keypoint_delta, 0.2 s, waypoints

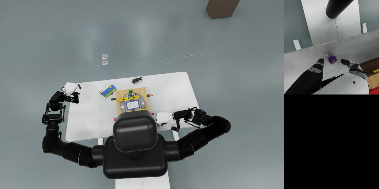R 115 1117 353, -21 97 -16, -97 -19 11, 37, tips -3 139 201, -2 177 211, -20 118 166, -41 123 160, -62 131 156. L -498 977 581, 23 93 29, 12 -32 94, 31, tips 13 118 202, 14 169 216, 27 115 170, 49 119 164, 70 124 158. Camera 1151, -1 87 49, 100 1 0

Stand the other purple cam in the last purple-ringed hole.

R498506499508500500497499501t500500500i500500500m500500500 L500500500499501496500498504t500500500i500501500r500500500
